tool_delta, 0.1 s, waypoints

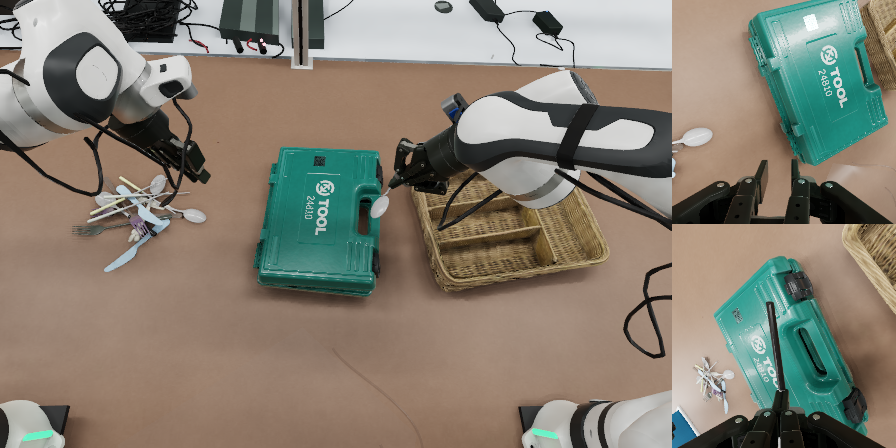R 153 677 437, -52 85 9, 75 50 -44, 2. L -214 667 432, 46 88 -12, 79 -47 -40, 26. Camera 903, 5 89 45, 100 -6 0

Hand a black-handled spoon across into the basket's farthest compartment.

R543535486489511523498 L477440489511493517499
